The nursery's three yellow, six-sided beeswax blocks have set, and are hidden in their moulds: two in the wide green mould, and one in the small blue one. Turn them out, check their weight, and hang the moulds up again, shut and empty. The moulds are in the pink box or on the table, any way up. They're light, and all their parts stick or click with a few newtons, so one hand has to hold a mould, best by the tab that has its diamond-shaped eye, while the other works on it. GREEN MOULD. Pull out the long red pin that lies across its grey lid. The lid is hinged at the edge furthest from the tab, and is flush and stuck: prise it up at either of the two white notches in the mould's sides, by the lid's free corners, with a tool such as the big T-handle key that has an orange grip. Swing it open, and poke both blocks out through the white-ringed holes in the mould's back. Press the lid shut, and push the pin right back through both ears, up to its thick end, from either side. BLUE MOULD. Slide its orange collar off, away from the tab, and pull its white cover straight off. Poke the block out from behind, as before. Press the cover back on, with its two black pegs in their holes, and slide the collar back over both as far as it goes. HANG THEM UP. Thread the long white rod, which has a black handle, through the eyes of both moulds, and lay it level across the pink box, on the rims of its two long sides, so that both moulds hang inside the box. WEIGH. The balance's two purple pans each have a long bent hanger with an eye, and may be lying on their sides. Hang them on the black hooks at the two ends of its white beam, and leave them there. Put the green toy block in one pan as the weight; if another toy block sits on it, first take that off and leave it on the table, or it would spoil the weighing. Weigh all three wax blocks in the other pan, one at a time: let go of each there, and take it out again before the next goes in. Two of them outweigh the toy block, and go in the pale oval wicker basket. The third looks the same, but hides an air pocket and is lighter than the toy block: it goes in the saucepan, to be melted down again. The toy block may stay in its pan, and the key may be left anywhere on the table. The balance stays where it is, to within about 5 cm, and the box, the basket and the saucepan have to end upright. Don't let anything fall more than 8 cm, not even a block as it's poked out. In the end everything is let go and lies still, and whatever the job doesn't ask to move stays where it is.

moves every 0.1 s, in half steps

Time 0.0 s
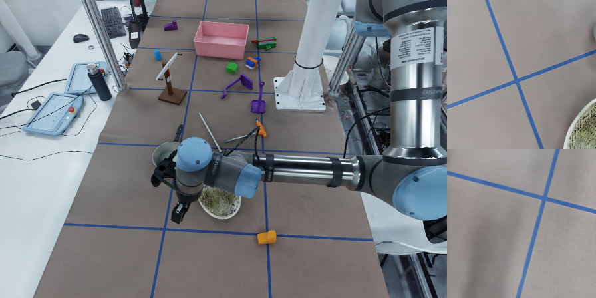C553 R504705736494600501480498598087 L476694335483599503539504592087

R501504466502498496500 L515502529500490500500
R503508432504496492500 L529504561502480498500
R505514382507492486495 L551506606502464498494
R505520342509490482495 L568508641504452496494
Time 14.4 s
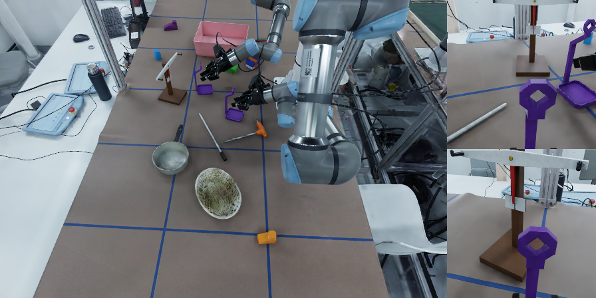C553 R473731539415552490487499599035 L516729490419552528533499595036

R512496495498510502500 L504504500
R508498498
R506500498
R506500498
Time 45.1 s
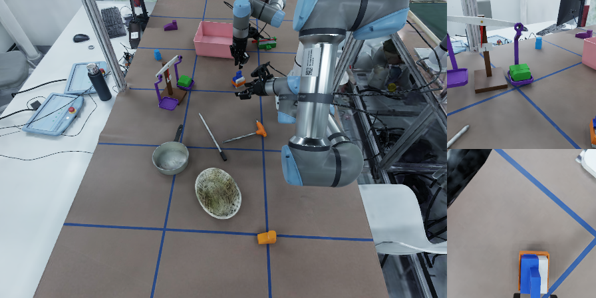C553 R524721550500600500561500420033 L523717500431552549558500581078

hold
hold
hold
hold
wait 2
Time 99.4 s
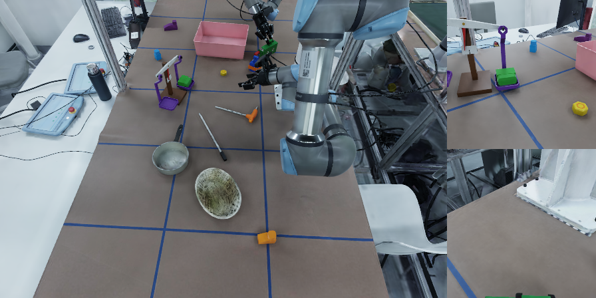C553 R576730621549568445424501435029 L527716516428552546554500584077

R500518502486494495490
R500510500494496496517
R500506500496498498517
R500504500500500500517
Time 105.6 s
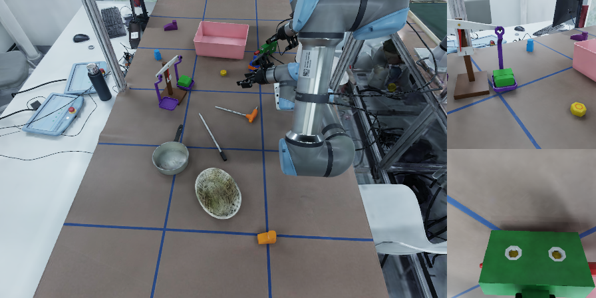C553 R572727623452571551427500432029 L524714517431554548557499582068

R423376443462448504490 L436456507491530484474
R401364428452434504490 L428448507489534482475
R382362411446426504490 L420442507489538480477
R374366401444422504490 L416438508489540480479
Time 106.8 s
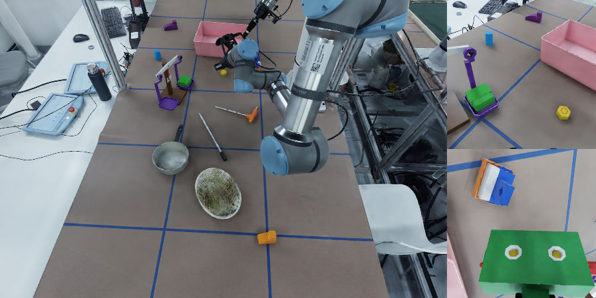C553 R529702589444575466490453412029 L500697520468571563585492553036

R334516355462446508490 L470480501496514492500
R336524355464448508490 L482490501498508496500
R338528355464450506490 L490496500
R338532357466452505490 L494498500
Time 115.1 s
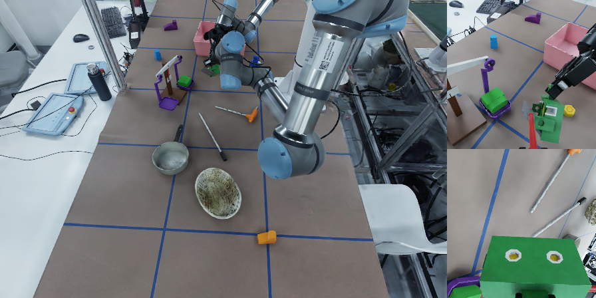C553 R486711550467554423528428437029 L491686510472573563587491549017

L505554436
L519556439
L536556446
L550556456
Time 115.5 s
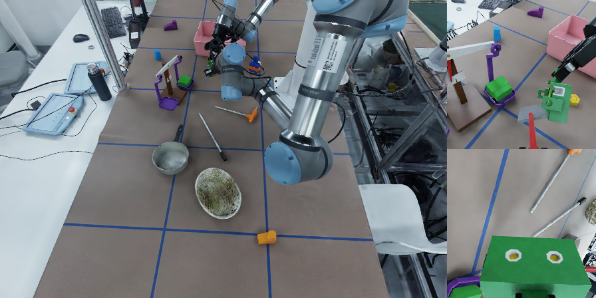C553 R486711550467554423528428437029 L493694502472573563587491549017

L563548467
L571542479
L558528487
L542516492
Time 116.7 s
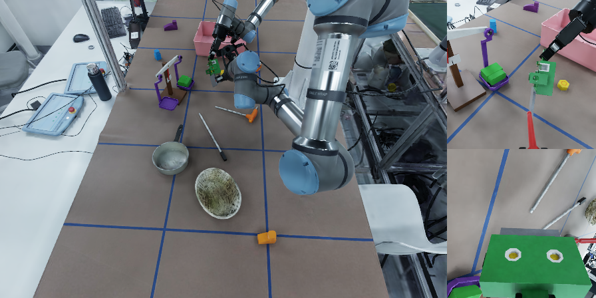C553 R486711550467554423528428437029 L504694494472573563587491549017

L500494494
hold
hold
hold
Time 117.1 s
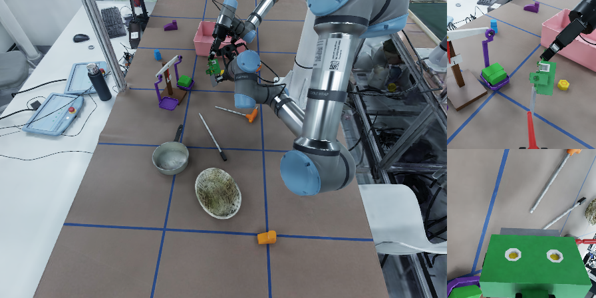C553 R486711550467554423528428437029 L504693493472573562587491549017

L498504502
L498504502
L498504502
L500502502
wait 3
R512504497489518482490 L505466486492500496490
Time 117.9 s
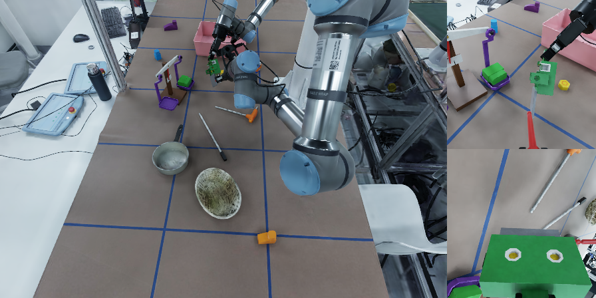C553 R486711550466554423527427437029 L504694493472573562587491549017

R524510495476536463490 L509434470484498491490
R538516492463558442490 L514386459467496483490
R552522490451574426490 L516350453451494476490
R558528489444584414490 L513360487441492471490
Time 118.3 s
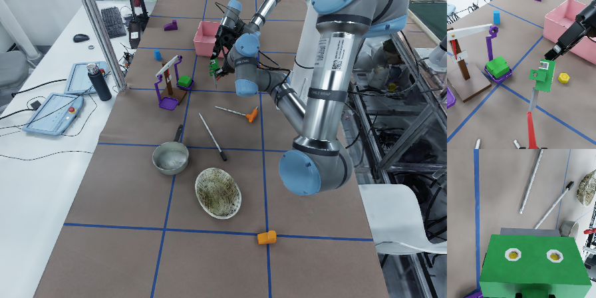C553 R489712550461552424498417444029 L505683490476581553586492551017

R564534489440592409490 L511378522434490467490
R566540489438594405490 L507422562436490467490
R566548489436596403490 L504458596439490469490
R568558489436598403490 L498498632441492471490
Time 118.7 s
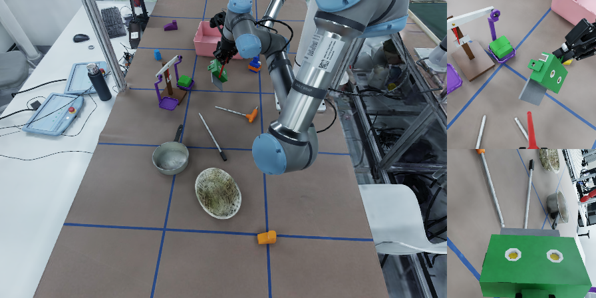C553 R496716549453550427454416471029 L505673493484593533583495555017

R568566489436598403490 L493530656443492470490
R568576489436598403490 L492562673451494474490
R568584489438598401490 L488582679457494478490
R566592489438596405490 L488596681463496482490
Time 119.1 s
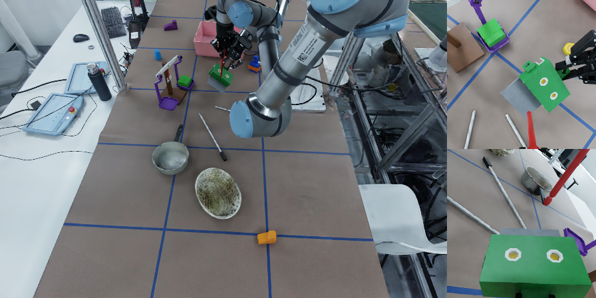C553 R504726547445554436419446524029 L503680515496600509581498559017

R566598491440594407490 L486608681467496485490
R558598491448582418490 L487608659473498487490
R550600492455570430490 L488606639477498489490
R536588494470548451490 L492596596486498493490
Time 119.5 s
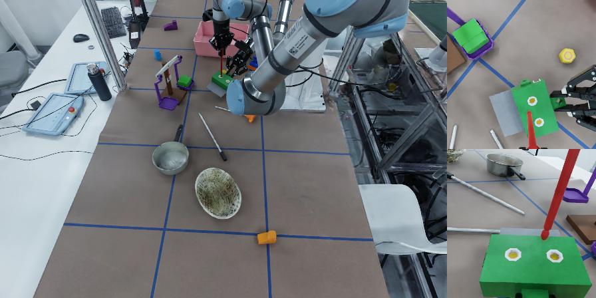C553 R510736547444559443421481558029 L502691533501600498580501560017

R524576495481530469490 L495586562492498496490
R516554495489516482490 L497562534
R510534496494508492490 L499540516
R506520498498504496490 L500522508
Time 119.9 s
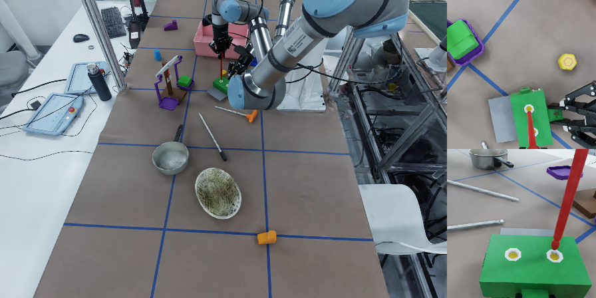C553 R513744546444562445428496569029 L501701540502600494579502561017

R504510498 L500510504
R504506498 L502504502
R504504498
R504502498
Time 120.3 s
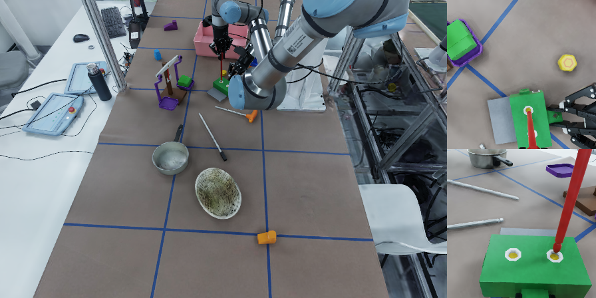C553 R513745546444562445428496569029 L501702541502600494579502561017

L500496498
L500496498
L500496498
hold
hold
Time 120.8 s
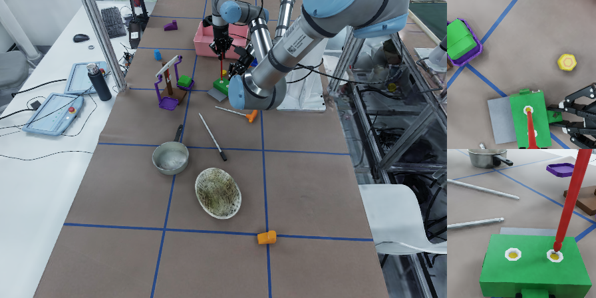C553 R513745546444562445428496569029 L501702541502600494579502561017

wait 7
L500506500
L500512500
L500512500
L500512498
L502518498
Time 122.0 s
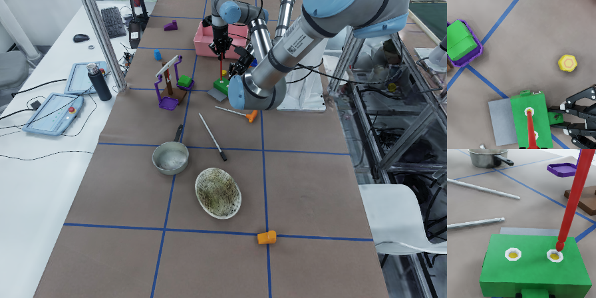C553 R513745546444562445428496569029 L501702541502600494579502561017

L502522498
L504530498
L504536500
L504542500
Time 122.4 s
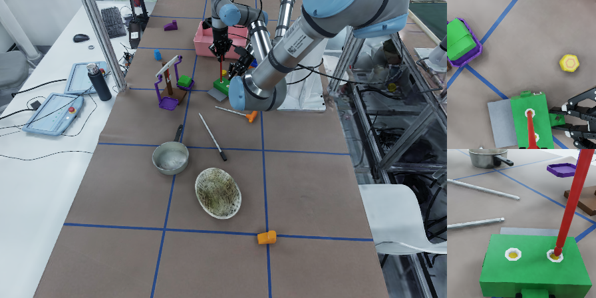C553 R513745546444562445428496569029 L501705541502600494579502561017

L504546500
L504548498
L504550498
L504540498
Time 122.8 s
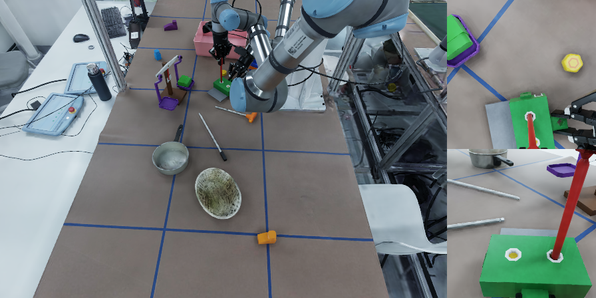C553 R513745546444562445428496569029 L501710541502600494579502561017

L504528498
L504518500
L504510500
L504482500
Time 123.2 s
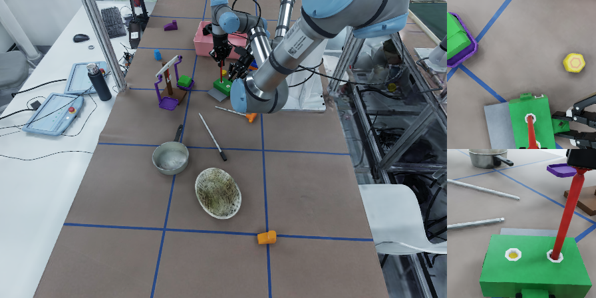C553 R513745546444562445428496569029 L501712541502600494579502561017

L504456500
L504432498
L502410502
L500424502
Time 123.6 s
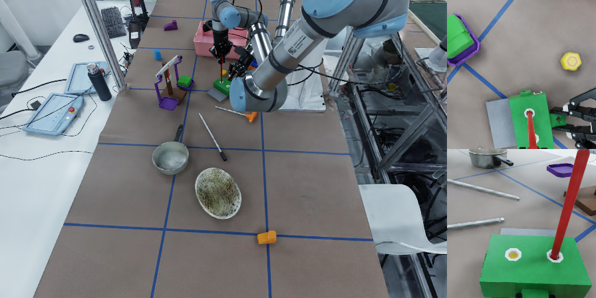C553 R513745546444562445428496569029 L501706540503600494579502561017

L500446502
L514468489
L527484475
L542494462
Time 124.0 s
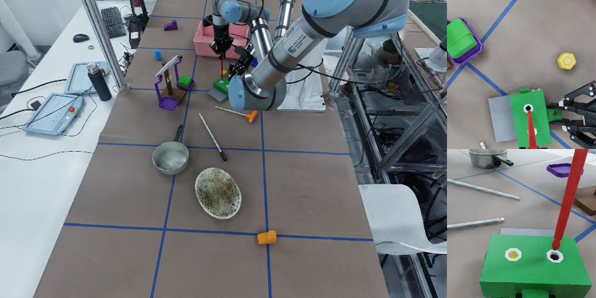C553 R513745546444562445428496569029 L502701540502600494579502561017

L554504450
L554512452
L548516458
L535514470
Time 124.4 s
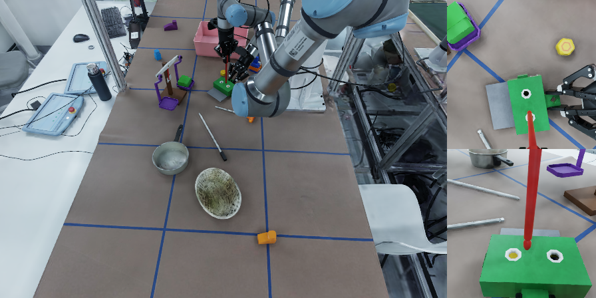C553 R513745546444562445428496569029 L507702535502600494579502561017

L523510481
L514514489
L508518494
L504526498
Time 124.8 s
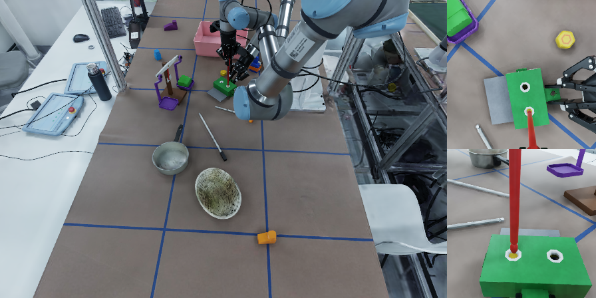C553 R513745546444562445428496569029 L510704532502600494579502561017

L502532500
L500538500
L498542500
L498544500
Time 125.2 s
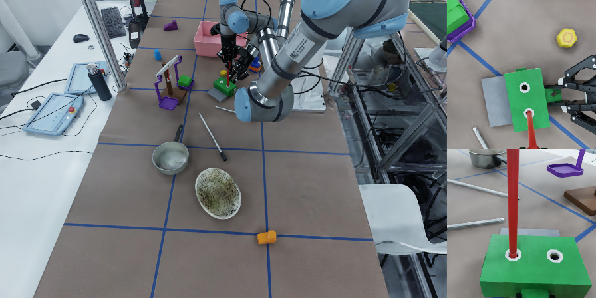C553 R513745546444562445428496569029 L510708532502600494579502561017

L498546502
L498534502
L498524502
L498514502
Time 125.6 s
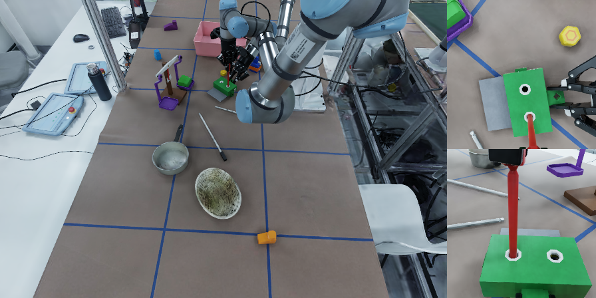C553 R513745546444562445428496569029 L510712532502600494579502561017

L500508502
L500480500
L500456498
L502432498
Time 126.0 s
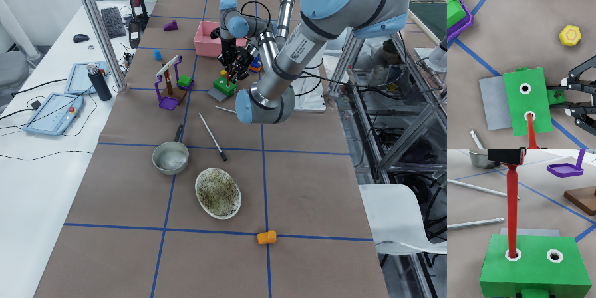C553 R513745546444562445428496569029 L511711532503600494579502561017

L500410502
L496424504
L496444504
L496466504
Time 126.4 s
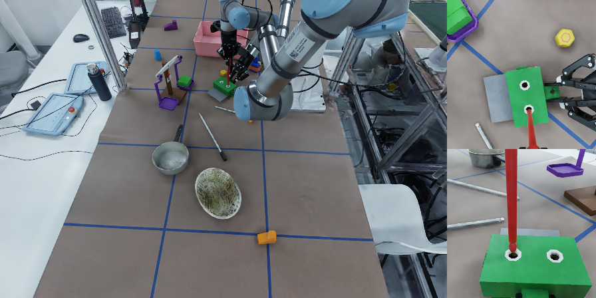C553 R513745546444562445428496569029 L511703532503600494579502561017

L496480504
L496488504
L496490504
L496492504
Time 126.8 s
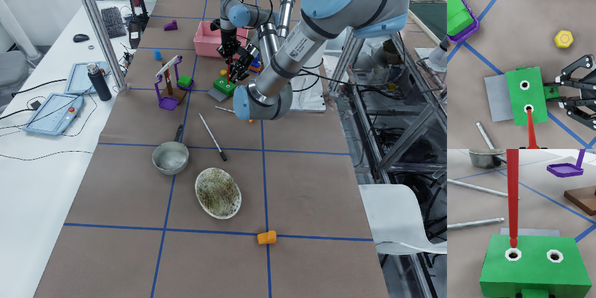C553 R513745546444562445428496569029 L510701532503600494579502561017

L498496502
hold
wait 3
R500482500 L500480500
R500464500 L500458500
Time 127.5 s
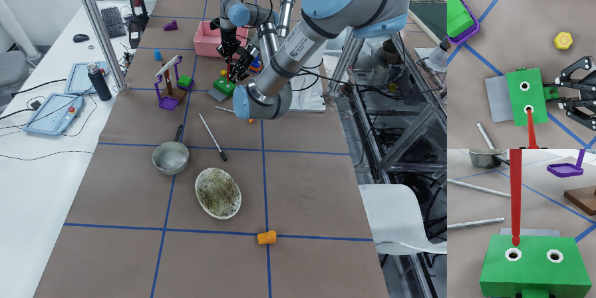C553 R513745546444562445428496569029 L510700532502600494579502561017

R498446500500496504490 L502436492504502502490
R496434500502494508490 L503418486506502504490
R480414501513470527490 L507414468514504509490
R468396503526450549490 L510412450523504513490
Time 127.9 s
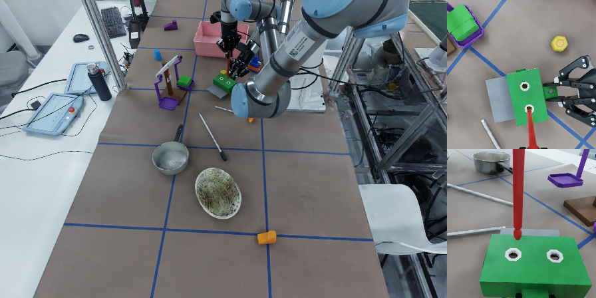C553 R513738546444561444425492566029 L511691531501600497580501560017

R452384506539424570490 L515424421535506518490
R444378506548406588490 L518432399545506522490
R438384509552396600490 L523448381553508526490
R434392509555390606490 L526462369559508529490
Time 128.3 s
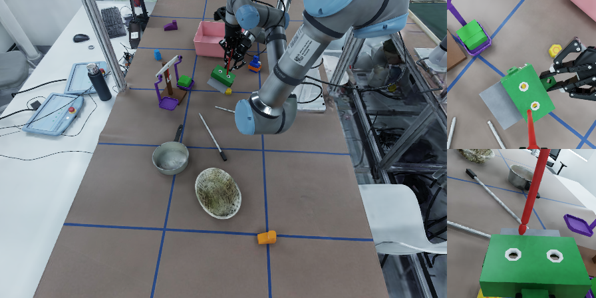C553 R506725547447554435416456531029 L512684520492599514582498558017

R436408509552392602490 L528482361561510531490
R440422511550398598490 L528500359563510531490
R440436511552396600490 L526518373559508529490
R438444511552394602490 L525534389555508528490
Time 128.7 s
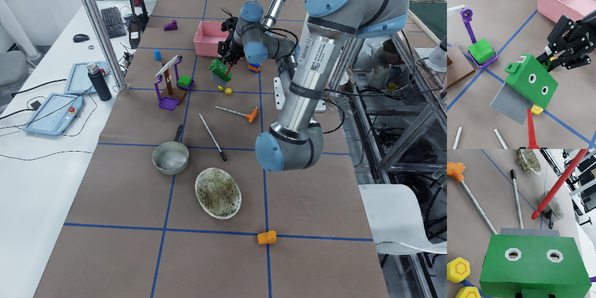C553 R500716548455550426434425489029 L514683506482591537584495554017

R436456511555390606490 L516546417547506522490
R434464511557386608490 L509556442539506518490
R436478513555390604490 L499560476526504511490
R438488513552396598490 L492562502516502507490
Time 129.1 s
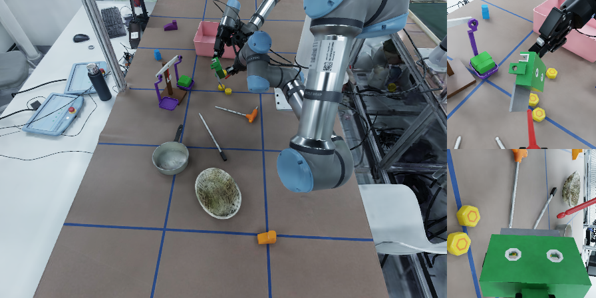C553 R491711549471553420493415447029 L516689497475580555586493550017

R454494510537424572490 L492548510508502504490
R468496507524450547490 L495534512
R482498503513472527490 L496520508
R490498502507486514490 L500512504
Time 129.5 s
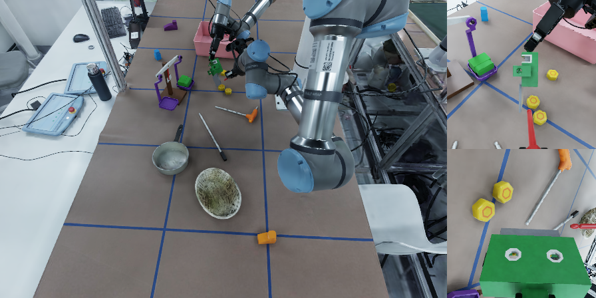C553 R487711550478557420527425439029 L515694498474578557587493550017

R494498500502494506490 L500506502
R496498500 L502504502
hold
hold
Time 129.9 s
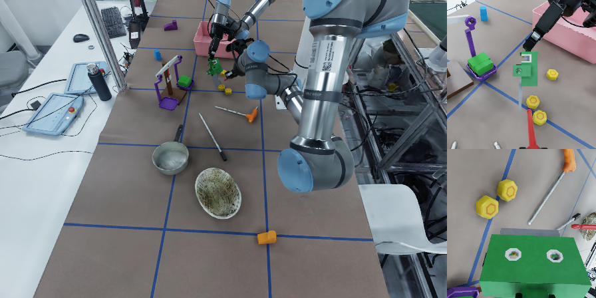C553 R486711550479557421530426439029 L515694498474578557587493549017

hold
hold
hold
hold
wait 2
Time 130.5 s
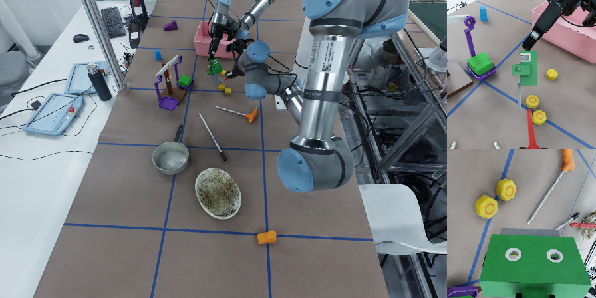C553 R486711550479557420530426439029 L515695498474578557587493549017

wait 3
L491518514
L483534529
L468550535
L458558538
L437556523
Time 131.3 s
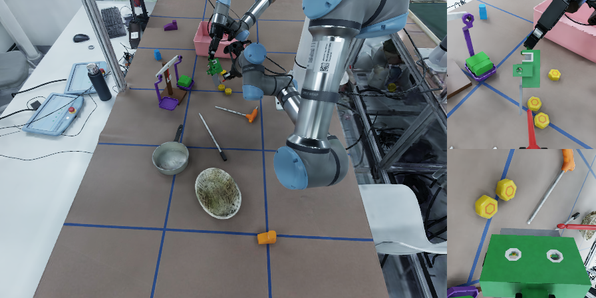C553 R486711550479557420530426439029 L512700502474578557587493549017

L418548506
L402536504
L392524511
L391512529
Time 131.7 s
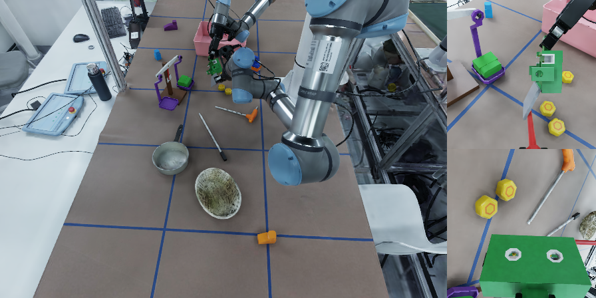C553 R486711550479557420530426439029 L501704503475578557587492549017

L394502547
L405494566
L417486580
L436480593
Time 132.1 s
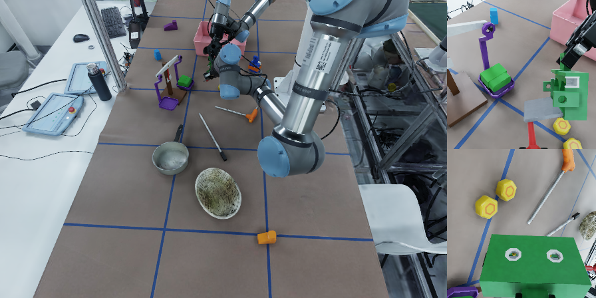C553 R486711550479557420530426439029 L490704510474578557587492549017

L452476602
L472474599
L490476595
L510482582
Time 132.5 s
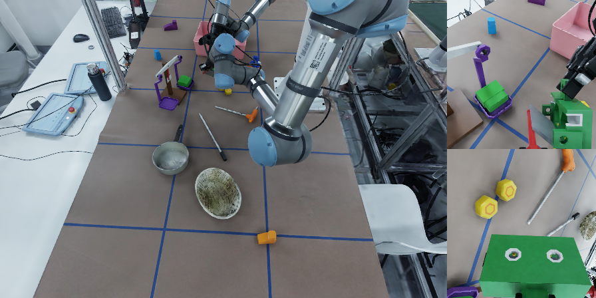C553 R487711550479557420530426439029 L486701520474578557587493549017

L525488571
L532494555
L534496541
L533496531
